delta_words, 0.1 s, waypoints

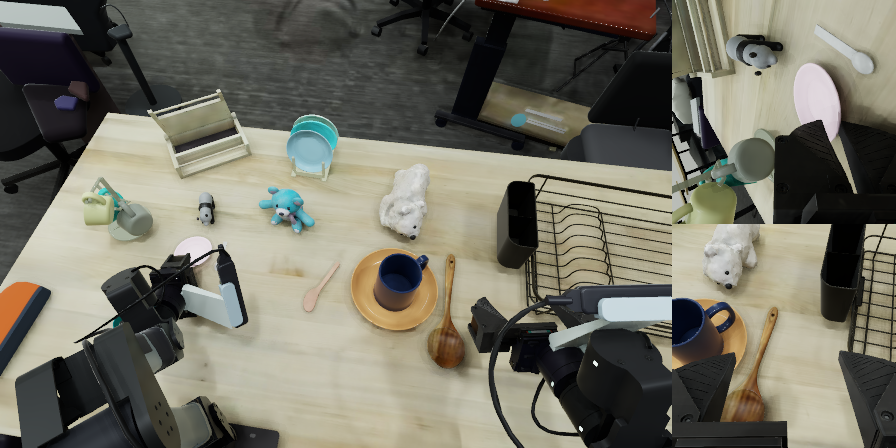R 275 558 202, -3 50 86, 100 0 4, 92. L -298 730 338, -1 56 83, 8 83 -56, 13. Camera 758, 0 86 51, 100 0 0

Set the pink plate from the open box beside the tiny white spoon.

R right 0 tipaway 0 open 1 L right 11 near 35 tipnear 4 tipright 4 close 1
